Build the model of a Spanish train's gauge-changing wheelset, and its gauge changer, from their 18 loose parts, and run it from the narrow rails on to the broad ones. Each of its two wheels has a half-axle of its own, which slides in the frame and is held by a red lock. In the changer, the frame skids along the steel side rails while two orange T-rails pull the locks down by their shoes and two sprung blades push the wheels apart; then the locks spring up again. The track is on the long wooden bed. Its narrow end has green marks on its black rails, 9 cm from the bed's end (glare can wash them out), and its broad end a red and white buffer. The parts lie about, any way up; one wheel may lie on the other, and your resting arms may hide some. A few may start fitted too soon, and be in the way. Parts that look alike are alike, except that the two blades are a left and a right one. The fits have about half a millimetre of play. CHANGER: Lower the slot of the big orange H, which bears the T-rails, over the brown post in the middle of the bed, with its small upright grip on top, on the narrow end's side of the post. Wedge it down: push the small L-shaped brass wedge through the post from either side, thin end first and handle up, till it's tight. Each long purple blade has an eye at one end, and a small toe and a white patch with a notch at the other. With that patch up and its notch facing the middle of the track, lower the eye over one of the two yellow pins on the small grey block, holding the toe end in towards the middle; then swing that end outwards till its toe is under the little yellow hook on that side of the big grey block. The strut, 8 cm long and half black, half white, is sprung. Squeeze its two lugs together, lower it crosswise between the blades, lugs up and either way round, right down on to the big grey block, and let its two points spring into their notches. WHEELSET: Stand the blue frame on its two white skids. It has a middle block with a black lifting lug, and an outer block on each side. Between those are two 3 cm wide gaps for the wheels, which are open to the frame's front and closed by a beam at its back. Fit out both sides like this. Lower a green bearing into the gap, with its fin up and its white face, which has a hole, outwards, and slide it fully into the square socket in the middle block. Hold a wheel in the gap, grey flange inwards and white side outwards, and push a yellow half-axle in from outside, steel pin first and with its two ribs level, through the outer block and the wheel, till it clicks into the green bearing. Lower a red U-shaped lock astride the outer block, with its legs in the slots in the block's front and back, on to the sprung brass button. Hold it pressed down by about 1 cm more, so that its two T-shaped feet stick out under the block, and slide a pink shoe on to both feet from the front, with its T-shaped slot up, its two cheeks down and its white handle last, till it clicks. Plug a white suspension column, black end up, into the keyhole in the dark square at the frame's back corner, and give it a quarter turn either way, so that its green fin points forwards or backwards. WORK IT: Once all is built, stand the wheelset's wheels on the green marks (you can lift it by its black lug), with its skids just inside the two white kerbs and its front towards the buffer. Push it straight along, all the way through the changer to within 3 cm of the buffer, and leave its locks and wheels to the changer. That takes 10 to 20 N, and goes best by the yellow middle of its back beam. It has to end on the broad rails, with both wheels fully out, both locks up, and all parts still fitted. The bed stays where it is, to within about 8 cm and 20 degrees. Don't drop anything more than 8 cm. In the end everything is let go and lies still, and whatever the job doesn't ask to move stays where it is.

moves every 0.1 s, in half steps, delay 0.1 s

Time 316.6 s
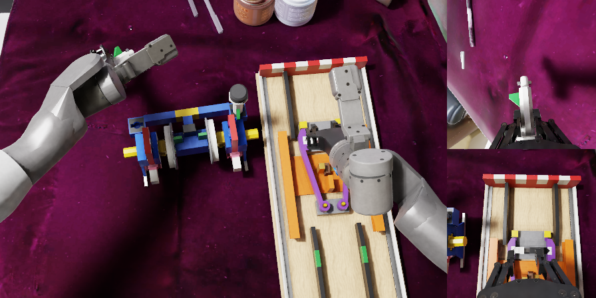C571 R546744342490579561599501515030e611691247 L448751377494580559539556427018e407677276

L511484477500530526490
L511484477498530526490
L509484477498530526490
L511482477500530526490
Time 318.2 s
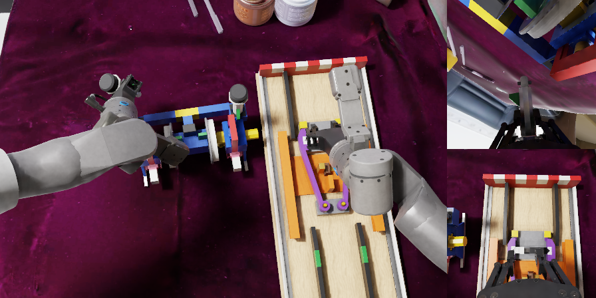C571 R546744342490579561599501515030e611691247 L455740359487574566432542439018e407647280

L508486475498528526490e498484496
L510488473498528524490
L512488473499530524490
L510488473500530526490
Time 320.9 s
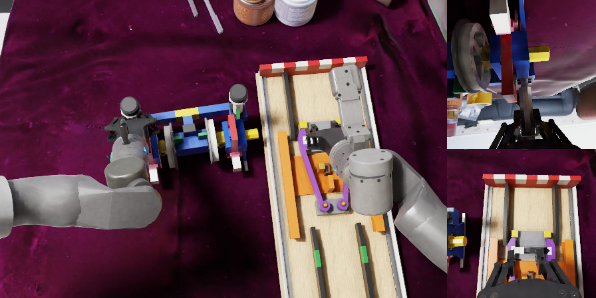C571 R546744342490579561599501515030e611691247 L460742346489570570401500485018e404650278

L500514500
L498514500
L498514500
L498508498e496514498
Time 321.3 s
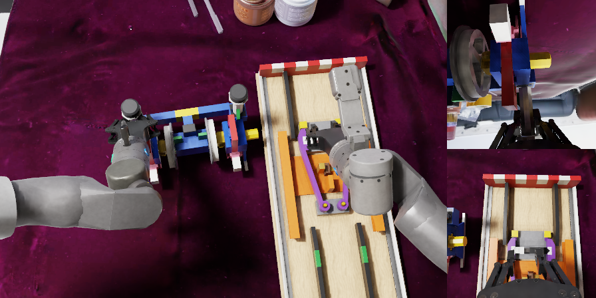C571 R546744342490579561599501515030e611691247 L460744347489571570401500485018e405652278

L500504498e496512496
hold
hold
hold
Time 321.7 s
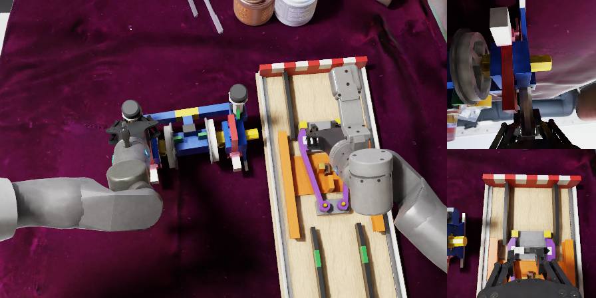C571 R546744342490579561599501515030e611691247 L460745346489570570401500485018e404653278

hold
L500502500502516500490
L500502500502530500490
L496502496500534500490
L496500496498534500490e451504457
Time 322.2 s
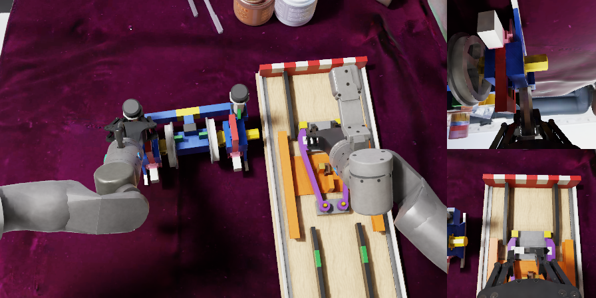C571 R546744342490579561599501515030e611691247 L461745347500569572400500499018e400652275

L496500496498534500490e451510455
L496502498500532498490
L496502500500534500490
L496500500498534500490
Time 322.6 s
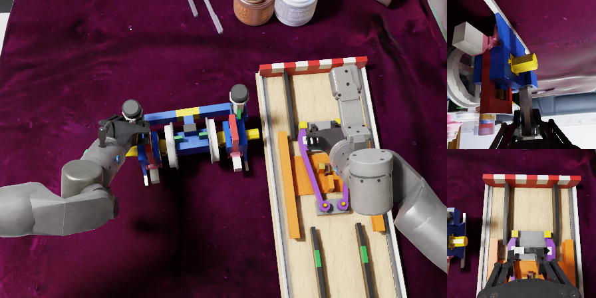C571 R546744342490579561599501515030e611691247 L461745347518570569403501525018e391653267

L496500500500532500490e472510466
L496500500500534500490e474518468
L496500500498534500490
L494500502500532500490
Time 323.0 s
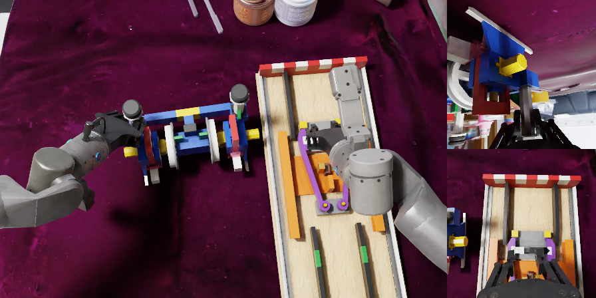C571 R546744342490579561599501515030e611691247 L461745346536570562413500550018e387653261

L496500502500532500490
L496500502500534500490
L496500502500534500490e498510498
L496500502500534500490e502514502
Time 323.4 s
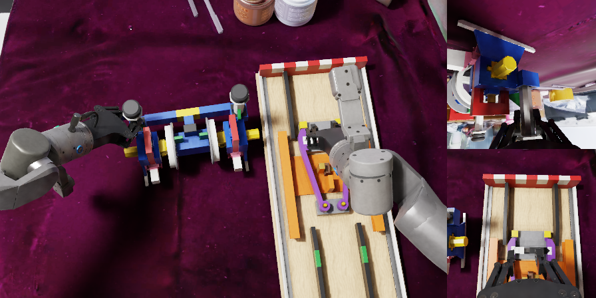C571 R546744342490579561599501515030e611691247 L461745346551570551429500570018e387652260

L498500502500532500490
L498500504500534500490
L498500506500534500490
L498500506502534502490
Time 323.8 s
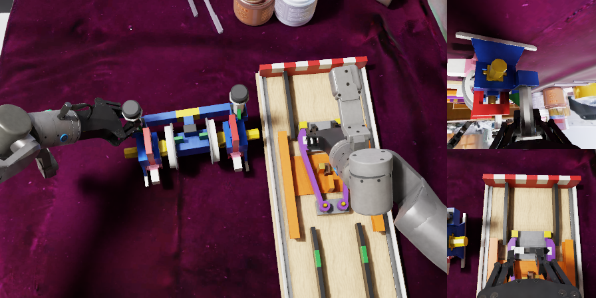C571 R546744342490579561599501515030e611691247 L461745346562570536449501586018e388654263

L498500504502534502490
L498500504500534500490
L498500506500534500490e530520532
L498500506502534500490e534524534
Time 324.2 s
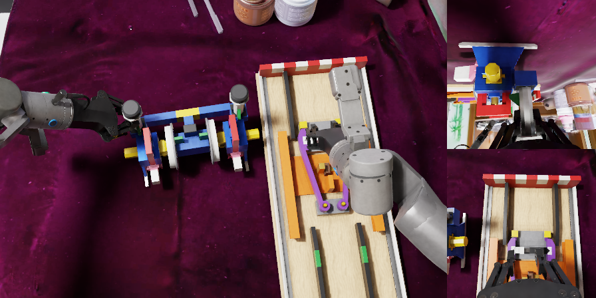C571 R546744342490579561599501515030e611691247 L461745346569570519473501596018e394655269

L498500506502518500490
L498500506
hold
hold
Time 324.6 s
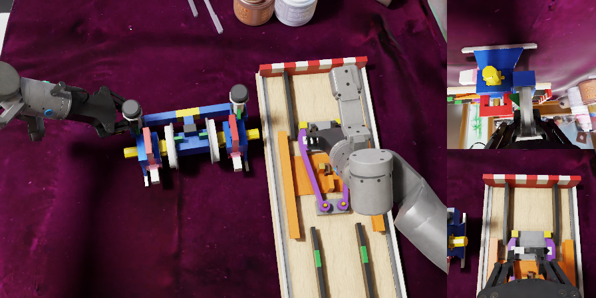C571 R546744342490579561599501515030e611691247 L461745346571570511485500599018e397657273

hold
hold
R500500500500500500510 L500500502500500500518
R500500500500500500510 L500500502500500500518
R500500500500500500506 L500500500500500500514
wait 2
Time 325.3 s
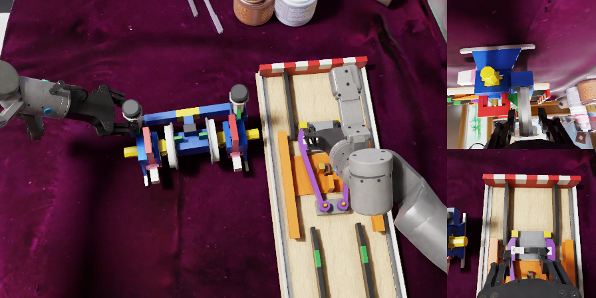C571 R546744342490579561599501515039e610691247 L460745347570570511484500599033e397657273

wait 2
R472490498 L490486497
R444478497496500500500 L476472494
R432474496 L470470496
R434478500498498500500 L455478491
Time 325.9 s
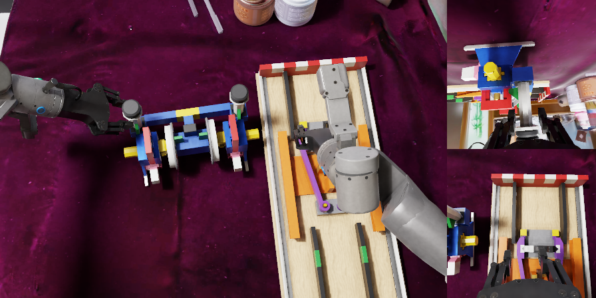C571 R540741341491580559599501515039e607693251 L457741346571570511485500599033e396656271

R430486496496498498500 L439484486
R424486495496498500500 L431484486
R424490497496500500500 L429492486
R424496497 L429498486
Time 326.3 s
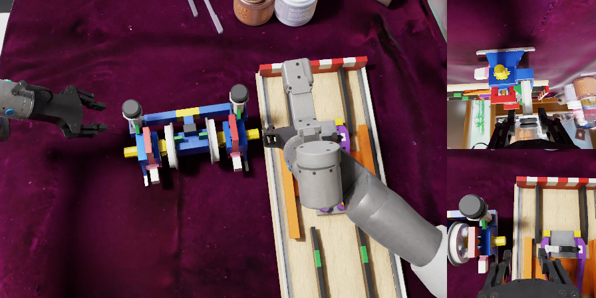C571 R526738340491582557599500515039e597695258 L446738343571570510485500599033e391655267

R424498495496500500500e451490545 L427504485
R426500495494500500500e457470553 L435506484
R428494500 L443506486
R428496498498498498500 L449504487
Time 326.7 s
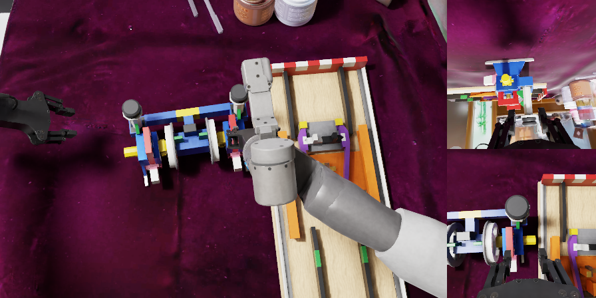C571 R511738339491584554599501515039e587693267 L433738340571570511485500599033e388655263

R430498496496498498500e453446555 L467504492
R438496502e455448547 L488504497
R448494505500500496500
R458498499
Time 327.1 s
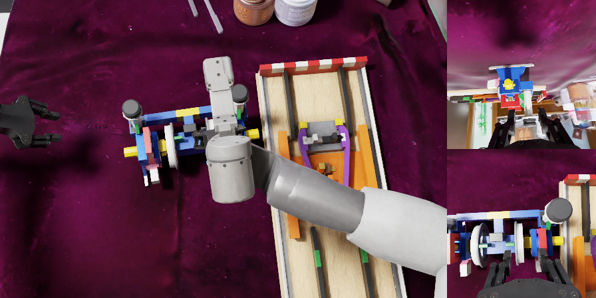C571 R497738338491585552599501515039e578685276 L428739339571570511485500599033e387656262

R472500498
R480504503e485466519
R480508503498500500500e485460521
R485502509
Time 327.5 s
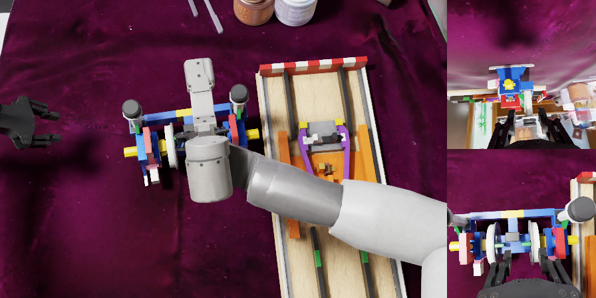C571 R491739338491586551599501515039e573682279 L428739339571570511484500599033e387656262

R486502507
R486506503
R486506503e485470513
R486506503498500500500e485464515
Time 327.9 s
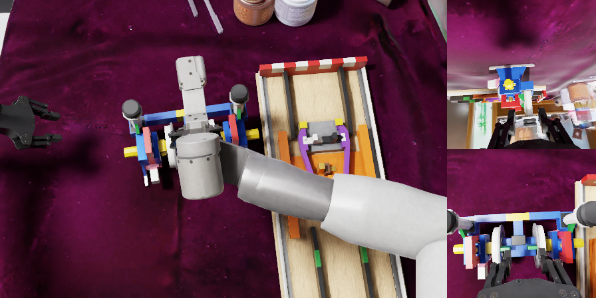C571 R488740339491586550599501515039e570679281 L428739339571570511484500599033e387656262

R493500508
R494500504
hold
hold
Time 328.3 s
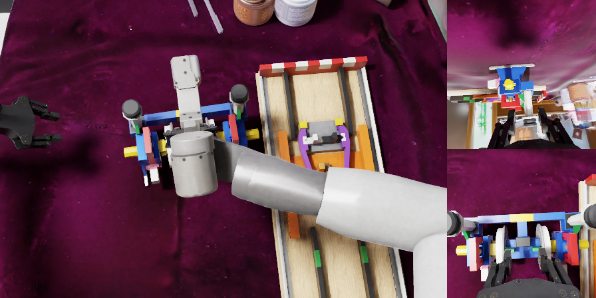C571 R487740339492586550599501515039e568675283 L428739339571570511485500599033e387656262

hold
R497516508
R497526516
R501530516
R501524512
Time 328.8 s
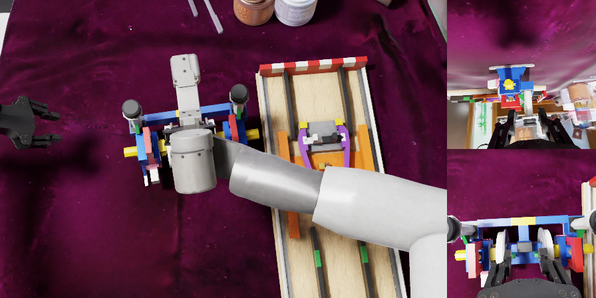C571 R486743342491586550599501515039e567675283 L428739339571570511484500599033e387656262

R499520508e490492503
R499516508e490490505
R501512510
R500512508
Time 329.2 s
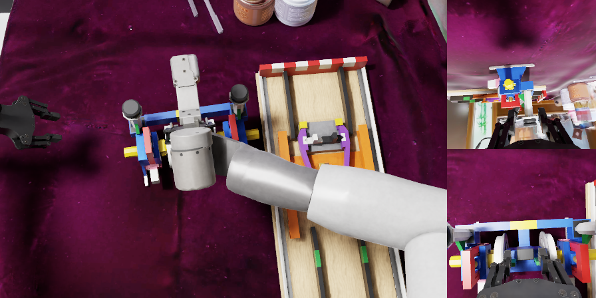C571 R486747343492586550599501515039e565675283 L428739339571570511484500599033e387656262

R500512506
R500514506
R500508504
hold
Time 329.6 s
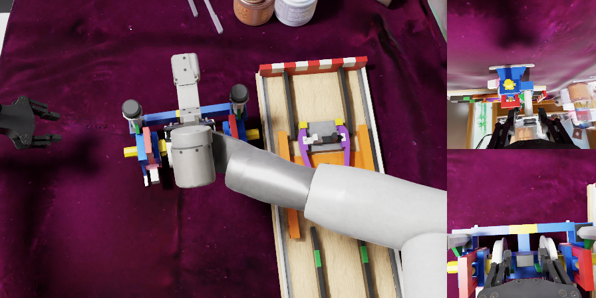C571 R486749345492586550599501515039e564675283 L428739339571570511484500599033e387656262

hold
hold
R500502500500500498461
R500502500500500498461
